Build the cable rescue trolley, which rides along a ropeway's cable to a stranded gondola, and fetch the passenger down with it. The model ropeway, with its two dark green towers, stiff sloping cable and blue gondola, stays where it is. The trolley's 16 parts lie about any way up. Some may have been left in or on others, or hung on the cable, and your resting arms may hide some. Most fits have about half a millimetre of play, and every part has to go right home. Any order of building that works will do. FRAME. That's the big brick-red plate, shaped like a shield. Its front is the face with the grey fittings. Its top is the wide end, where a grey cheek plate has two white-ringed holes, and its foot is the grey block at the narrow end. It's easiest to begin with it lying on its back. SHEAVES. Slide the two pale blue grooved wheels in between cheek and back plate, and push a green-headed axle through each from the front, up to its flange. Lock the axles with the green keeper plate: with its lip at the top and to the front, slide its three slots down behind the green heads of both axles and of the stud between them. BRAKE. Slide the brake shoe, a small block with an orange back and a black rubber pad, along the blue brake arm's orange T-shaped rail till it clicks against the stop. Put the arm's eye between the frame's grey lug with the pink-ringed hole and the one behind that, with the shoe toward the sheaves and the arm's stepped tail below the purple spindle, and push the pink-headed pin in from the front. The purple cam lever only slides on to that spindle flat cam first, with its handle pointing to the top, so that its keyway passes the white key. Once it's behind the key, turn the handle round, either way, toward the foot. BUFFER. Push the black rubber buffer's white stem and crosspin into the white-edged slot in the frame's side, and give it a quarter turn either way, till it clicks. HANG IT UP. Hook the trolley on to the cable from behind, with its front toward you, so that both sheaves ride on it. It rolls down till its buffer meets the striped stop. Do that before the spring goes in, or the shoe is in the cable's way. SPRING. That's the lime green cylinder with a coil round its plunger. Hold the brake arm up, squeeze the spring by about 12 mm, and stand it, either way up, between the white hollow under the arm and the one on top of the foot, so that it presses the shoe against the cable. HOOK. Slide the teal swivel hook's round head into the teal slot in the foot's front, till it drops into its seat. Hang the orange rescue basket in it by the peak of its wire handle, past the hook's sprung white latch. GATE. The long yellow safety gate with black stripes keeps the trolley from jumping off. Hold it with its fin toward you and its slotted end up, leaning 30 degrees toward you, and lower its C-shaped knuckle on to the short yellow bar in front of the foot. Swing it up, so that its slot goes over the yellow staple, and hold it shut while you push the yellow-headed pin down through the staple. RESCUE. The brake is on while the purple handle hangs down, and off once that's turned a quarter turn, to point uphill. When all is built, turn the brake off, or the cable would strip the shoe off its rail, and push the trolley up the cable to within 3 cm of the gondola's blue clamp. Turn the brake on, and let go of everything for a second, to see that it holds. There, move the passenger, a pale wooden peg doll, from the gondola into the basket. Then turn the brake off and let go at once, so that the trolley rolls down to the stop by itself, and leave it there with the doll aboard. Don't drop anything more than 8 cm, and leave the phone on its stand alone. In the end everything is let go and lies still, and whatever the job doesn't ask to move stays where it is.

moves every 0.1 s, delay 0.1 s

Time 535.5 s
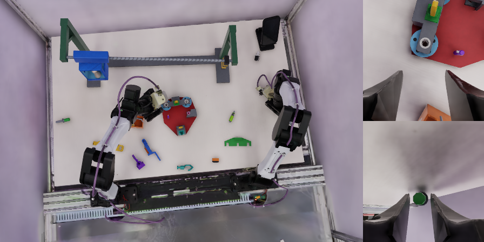C579 R616846318523593472578499562030 L472832328566568532543501410057

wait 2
R499501501500500501470
R499501501500500501470
R499501501500500501481
R500501501500500500483
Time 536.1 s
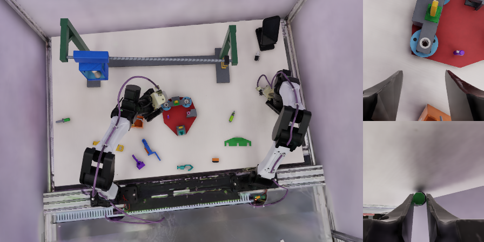C579 R616846318523593472578499562019 L472832328566568532543501410057

R500501501500500500483
R500501501500500500483
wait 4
R498485501
R497471501501500501490
R497459501
R485457505508500505490
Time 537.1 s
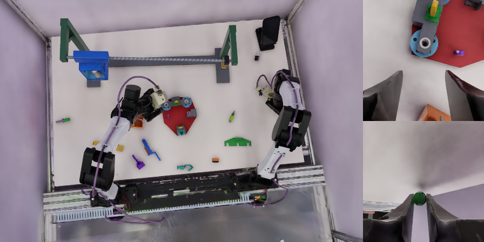C579 R615842317522593471578501562019 L472832328566568532543501410057

R473460506513500509490
R459471505516500513490
R452481505518500516490
R461493502513501514490
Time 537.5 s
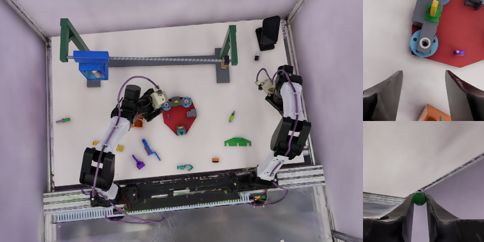C579 R608831320516597484577497563019 L472832328566568532543501410057

R461498505514501514490
R460498511516502515490
R465499510515501513490
R461494513518501514490
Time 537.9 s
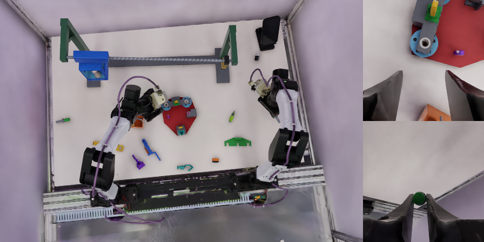C579 R595829319502600496577501563019 L472832328566568532543501410057

R459492515519502515490
R465495513516502513490
R461493515518501514490
R458493516519502515490
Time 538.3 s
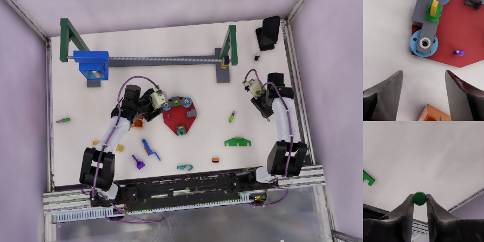C579 R586826319492599508577501563019 L472832328566568532543501410057

R464495514517501514490
R460491517519501515490
R458490519520502516490
R464493518517501514490
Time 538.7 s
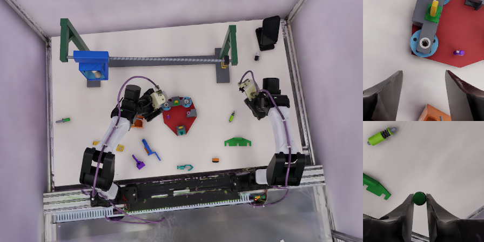C579 R576824320481596521577501563019 L472832328566568532543501410057

R460490518519501516490
R458488521521501517490
R463490519518501515490
R463487520518501514490 L489490497499498499500
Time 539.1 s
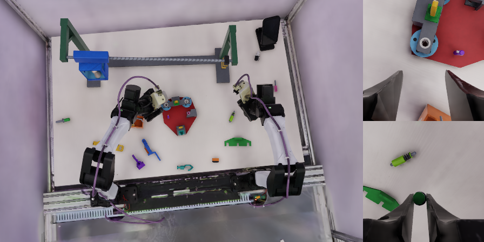C579 R565823320470589534577502563019 L472832328566568532543501410057

R466486522518501514490 L479480493499495498500
R464487520518501514490 L469471489498494497500
R471488518516501513490 L472475490497494497500
R468485521516501513490 L473477487495495496500
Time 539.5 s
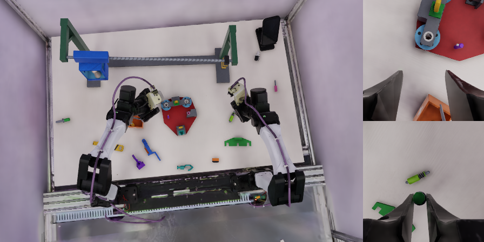C579 R555821321461581544577502563019 L465824327564566538549503413057

R465485522516501513490 L474481483493495496500
R459485522517501513490 L471477481492495495500
R467486520515501511490 L476479486494496495500
R466485523514502510490 L480480485495495494500
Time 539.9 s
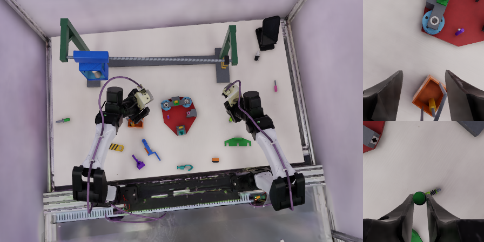C579 R546820322455574550576504564019 L457819324563567540554499416057

R464484526514503509490 L483482485495494494500
R456485527514503509490 L480481483494492493500
R453488528513503508490 L478484481493488491500
R454490529512505508490 L481490478491487490500
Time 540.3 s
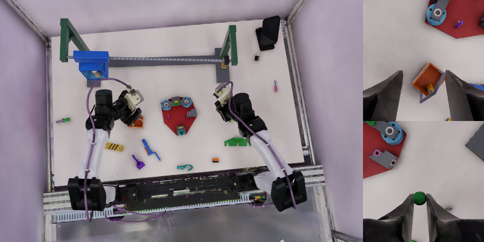C579 R534817325449567554575504566019 L451812321562565544560496420057

R454488531512506508490 L484497476489486489500
R466484530512506508490 L491502481490490491500
R464478533514506508490 L490501482490489490500
R461475535515506509490 L489500481491488490500
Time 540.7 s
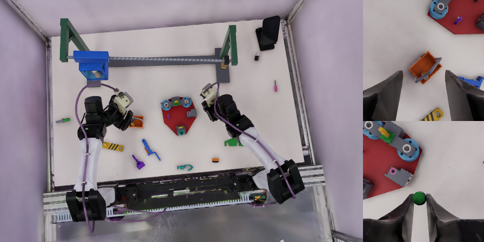C579 R523820326447565555575505566019 L445809316560563549569490429057

R451474535515505510490 L486500479490486489500
R460477530513504509490 L490499483492489491500
R463481530513505509490 L488497481491487489500
R463483531513505510490 L484498476489483487500
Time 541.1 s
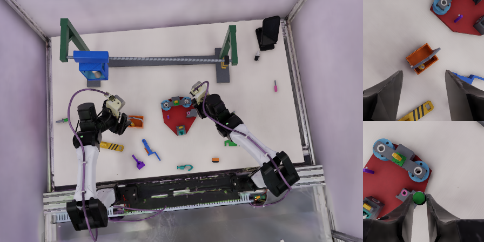C579 R511819330446560559575504566019 L440807311557562554577482439057

R468492529512504509490 L477498470487479485500
R476500525511504508490 L476496468487477484500
R487499522510504507490 L479495469488478484500
R492496519510504507490 L483499471487480484500
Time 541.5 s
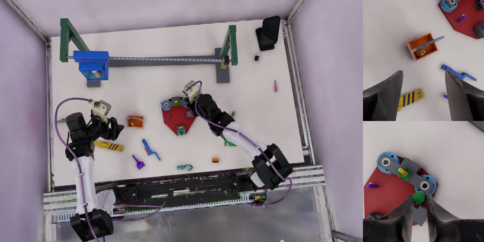C579 R504822333445557561576503565019 L432805304550560562586472458057

R494496515508503506490 L489501475488484486500
R495498513507503505490 L492502479489487487500
R495499512506503504490 L494503482490490488500
R496499512506502504490 L495503484492491488500
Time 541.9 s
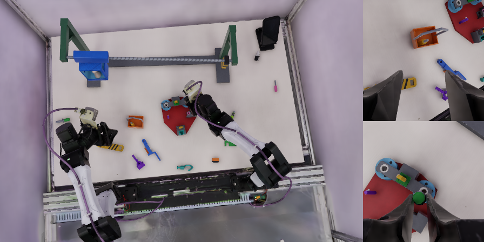C579 R504822334444554563576503565019 L426803298543560567590463475057

R496500511506502504490 L496503486493492489500
R497500510506502504490 L498502488494494490500
R497499510505502504490 L499501489494495491500
R496498510505502503490 L500502491495496492500
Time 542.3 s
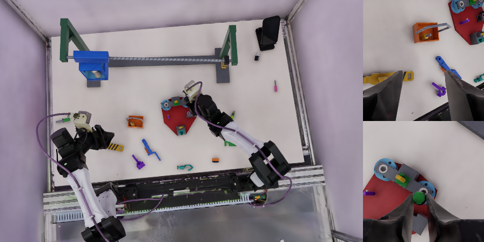C579 R504824334444553564576503565019 L424803295540561568589458485057

R496499511505502503490 L502502494495498493500
R496502511505502503490 L503501496497499494500
R496501511506502504490 L503501498497500494500
R496500511506502504490 L503501499498500494500
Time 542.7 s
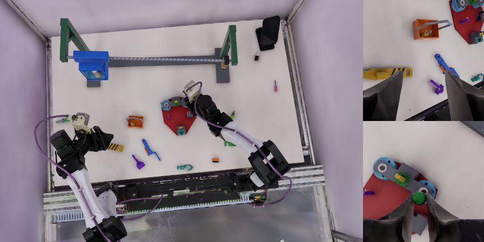C579 R504825334444554563576503565019 L423803293540562568589456488057

R497498510506502504490 L503501499498500494500
R496495511506502504490 L502501499498500495500
R496495511505502504490 L501502500498500496500
R497496510505502503490
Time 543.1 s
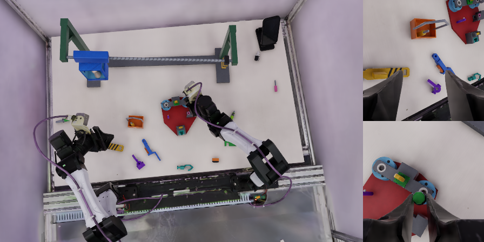C579 R503826335444553564576503565019 L424803293542561567587452488057

R497496509505502503490
R498494508505502503490
R498493507504501503490
R498493505503501502490
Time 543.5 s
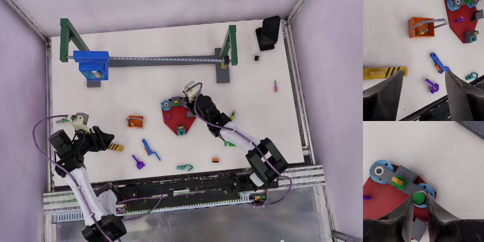C579 R503826336444551566577502564019 L424804293543561567586451489057

R498496503
hold
hold
hold
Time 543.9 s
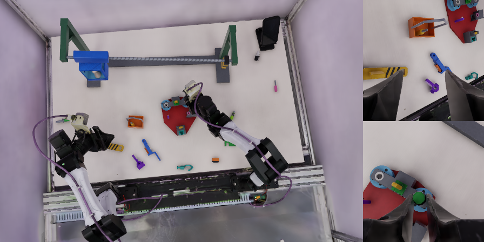C579 R503825337444548567578502563019 L424804293543561567586451489057

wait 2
R500501499
R500503499
R500504499499499499490
R500506499
R500506499498499499490
R500506499
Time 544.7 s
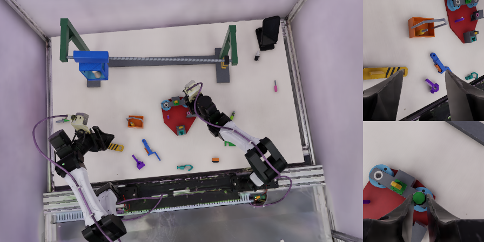C579 R503826337444549567578502563019 L424804293543561567586451489057

R500506499
R500506499498499499490
R500506499
R500505499
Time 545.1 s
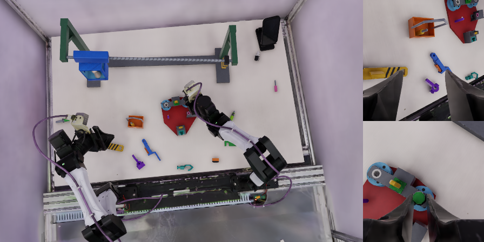C579 R503828337445550566578502563019 L424804293543561567586451489057

R500503499
R500502499
R500502499
R500502499
R500502499
R500502499
hold
R501502499
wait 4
R500501499
hold
hold
R499501498
R499501498
hold
hold
R501506500
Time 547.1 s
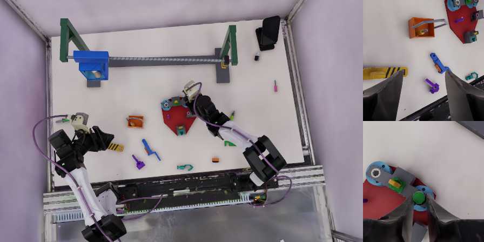C579 R503828337445551566578502563019 L424803293543561567586451489057

R501511500
R501515500
R501517499
R501511500
R501509500
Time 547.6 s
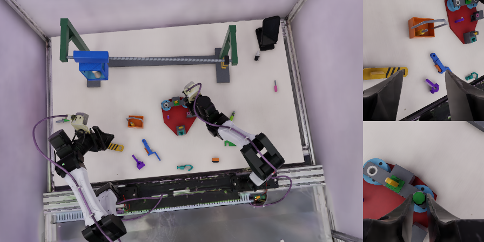C579 R503833337444551565577503563019 L424803293543561567586451489057

R501508501
R501509501
R501507501500501499490
R501505501
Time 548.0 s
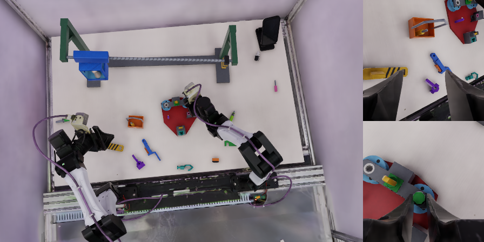C579 R503835337444551565577503564019 L424803293543561567586451489057

R501504501
R501504501
R501504501
R501504501
R501504501
R501504501
R502503500
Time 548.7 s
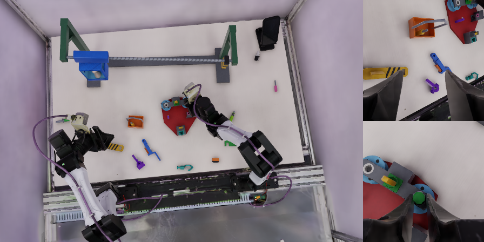C579 R503835337444551565577503564019 L424804293543561567586451489057

R502502500
R502501500
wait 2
R501499500
R501498500
R501497500
R501497500
R501497500
R501497500
R501497500
R501497500
R501497500
R501498500
R501498500
R501498500
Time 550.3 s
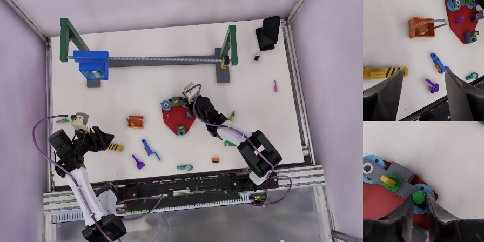C579 R503836337444552565577503563019 L424804293543561567586451489057

R501498500
R501498500
R501498500
R500498500
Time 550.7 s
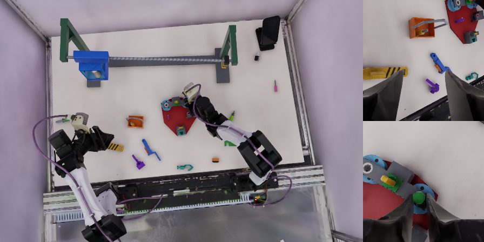C579 R503836337445552565577503563019 L424804293543561567586451489057

R500498500
R499498501
R499498501
R499498501
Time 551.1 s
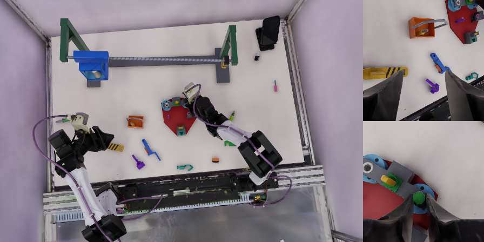C579 R503836337445553565578502563019 L424804293543561567586451489057

R499498501
R499498501
R499498501
R499498501
R499498501
R499498501
R499498501
R499498501
R499498501501500501514
R499498501501500501512
R499498501501500501511
R499498501
R499498501
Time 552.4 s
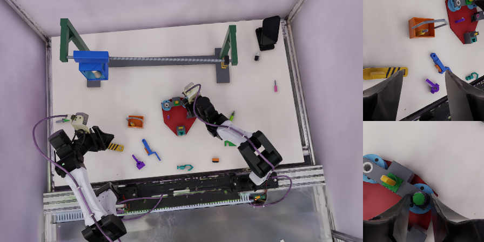C579 R503836337445553565578502563030 L424804293543561567586451489057

R499498501
R507488493
R514478484
R521470476500500500500
R524468473
R518484480497500498500
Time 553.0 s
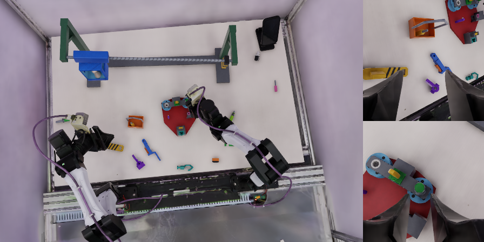C579 R506827333444549567577502563030 L424804293543561567586451489057

R514504485495500496500
R509520491493500495500
R508524493493500495500
R506520495494500496500
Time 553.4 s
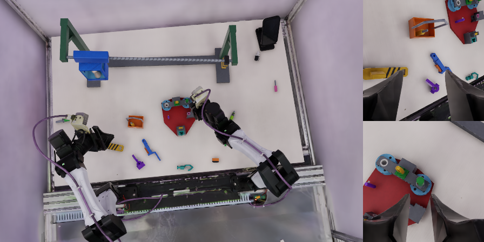C579 R509821330444548567577502563030 L424804293543561567586451489057

R505518496495500497500
R503516496495500497500
R503513497497500498500
R501506499
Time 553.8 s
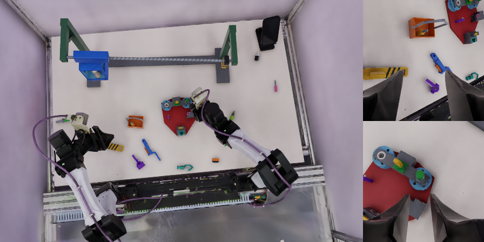C579 R510825328445552565577502563030 L424804293543561567586451489057

hold
R499497502
R499497502
R499497502
R499497502
R499497502
R499497502
R499497502
R499497501
R499497501
R499498501
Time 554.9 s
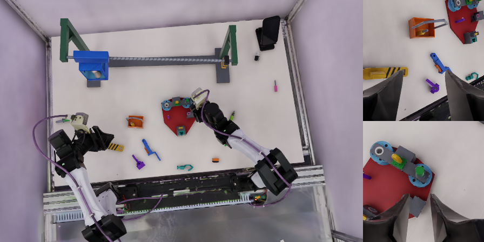C579 R510826328445553565578502563030 L424804293543561567586451489057

R499498501
hold
hold
hold
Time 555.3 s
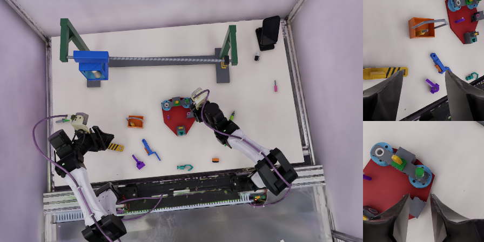C579 R510825328445552565578502563030 L424803293543561567586451489057

R494506506500500500505
R489512512501500500505
R486516515
R485511515
R486500516504501502500
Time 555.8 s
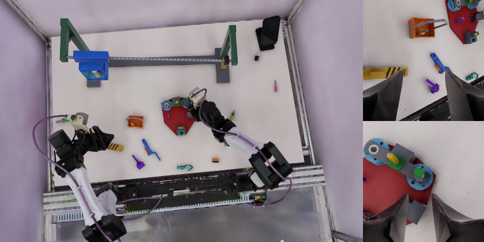C579 R509832330446555564578502563034 L424803293543561567586451489057

R487494516505501503500
R488494515504501503500
R490497512503501502500
R491499511
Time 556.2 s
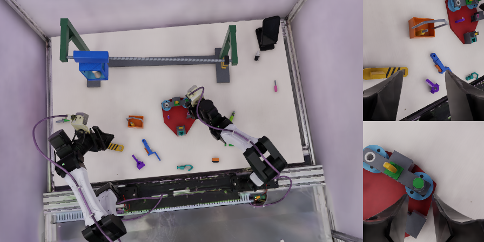C579 R506834333446553565578502563034 L424803293543561567586451489057

R492497509
R492497509
R492497509
R493497508
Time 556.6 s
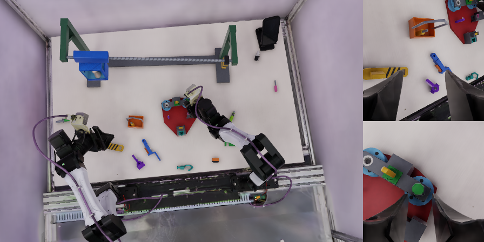C579 R505835335446553565578502563034 L424803293543561567586451489057

R494496506
R495495505
R495493505
R495493504
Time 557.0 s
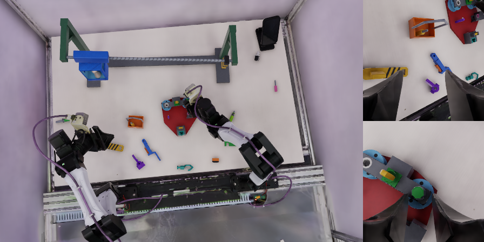C579 R505836335446553565578502563034 L424803293543561567586451489057

R496494504
R496495503
R497498501
R498500499
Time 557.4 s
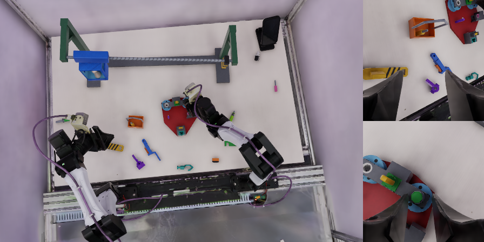C579 R504834337446552567578502562034 L424803293543561567586451489057

R498501499
hold
hold
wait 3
R500500500500499500466
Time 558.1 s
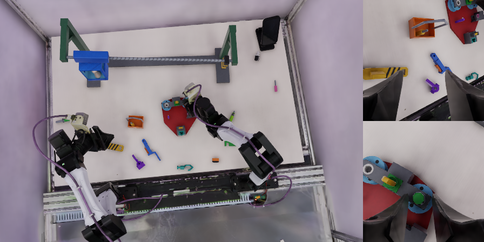C579 R504835337446552567578502562034 L424803293543561567586451489057

R500500500500499500466
R500500499500499500478
R501500500500500500488
R501500500500499500488
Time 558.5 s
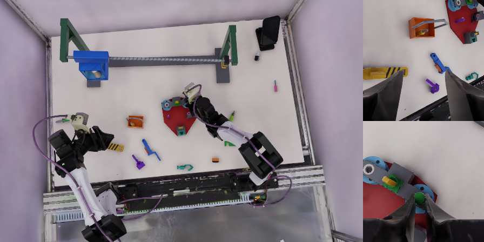C579 R504834337446552567578502562013 L424803293543561567586451489057

R501500499500499500488
hold
hold
hold
hold
R504509494497500497490
R507519489494500495490
R511528485491500492490
R516537481488500490490
R520546476485500488490
R523555471483500485490
R523554471483500485490
R523554472483500485490
R523554472483500486490
R523553472483500486490
R518542478487500489490
R514531483490500491490
R510523487493500494490
R507515492495500496490
R504507496498500498490
R500499500501500500490
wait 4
R500500500500500500514
R500500500500500500512
R500500500500500500511
hold
hold
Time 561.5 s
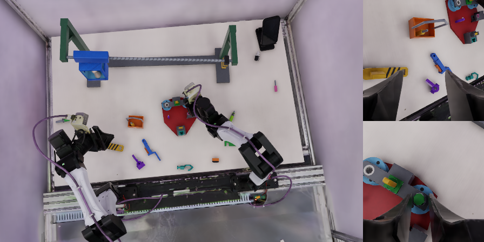C579 R503834337446551567578502562025 L424803293543561567586451489057

hold
R508491490
R515481482
R521472474
R524465471
R517478478
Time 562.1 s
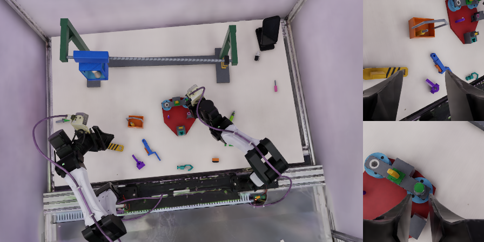C579 R507828333445549568578502562025 L424803293543561567586451489057

R513497484496500497500
R508513490494500496500
R507519491493500495500
R506516492495500496500
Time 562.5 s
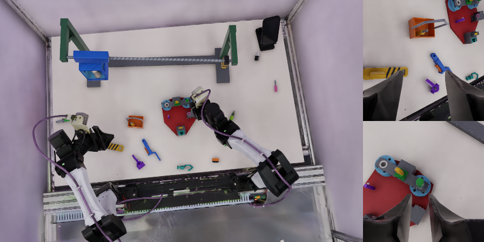C579 R509820330444547569578502562025 L424803293543561567586451489057

R505514493495500497500
R504512494496500497500
R503508497497500498500
R501504499
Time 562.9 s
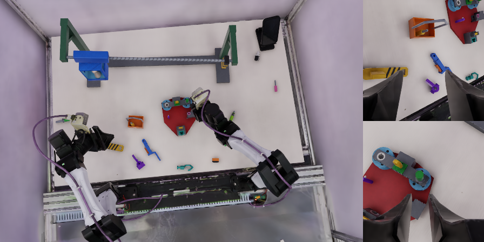C579 R510823329446551567578502562025 L424803293543561567586451489057

R500502500
hold
hold
hold
